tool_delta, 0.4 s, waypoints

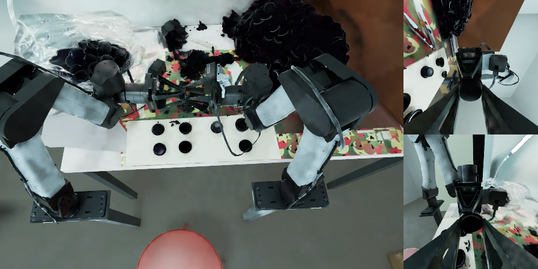R -39 567 361, -100 1 4, 4 2 100, 39. L -59 564 358, 100 0 -4, 1 -100 1, 40. Camera 719, 0 92 39, 100 0 0

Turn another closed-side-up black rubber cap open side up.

R500500500500500500496 L500500500500500500516
